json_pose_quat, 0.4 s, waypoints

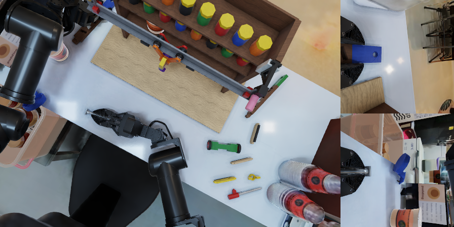R 267 157 16, -15 96 -24, 99 15 -2, 8. L 639 333 18, 70 -14 -70, -20 -98 0, 33. Camera 303 -47 840, 12 -4 -99, 47 -88 9
{"right": {"position": [0.267, 0.157, 0.016], "rotation": [0.472, -0.516, -0.594, -0.397], "gripper": 0.008}, "left": {"position": [0.639, 0.333, 0.018], "rotation": [0.039, 0.918, -0.090, 0.383], "gripper": 0.033}}

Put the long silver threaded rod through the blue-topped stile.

{"right": {"position": [0.266, 0.156, 0.026], "rotation": [0.470, -0.517, -0.595, -0.396], "gripper": 0.000}, "left": {"position": [0.639, 0.333, 0.032], "rotation": [0.040, 0.919, -0.087, 0.383], "gripper": 0.000}}
